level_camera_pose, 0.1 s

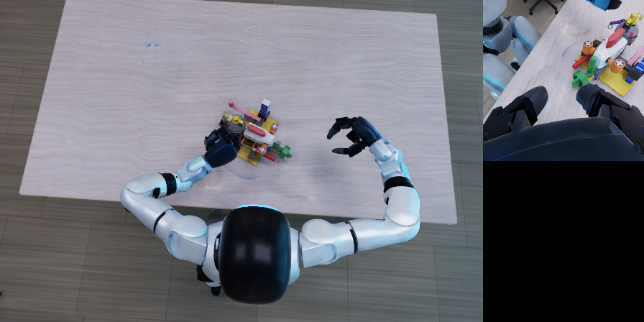R 263 803 241, -77 59 -24, -29 -1 96, 31, tips -18 70 128, -17 108 126, -51 51 54. L -61 846 291, -13 36 93, 99 2 13, 24, tips 2 66 126, 3 97 131, 43 43 56. Camera 996, 0 97 23, 100 0 0
R566701310423559476471499596031t500500500i500500500m500500500 L485712323487536593599502513024t500500500i500500500m500500500

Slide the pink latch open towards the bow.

R566701310423559476470499596037 L487705325475549583596507526053t501495501i501505501
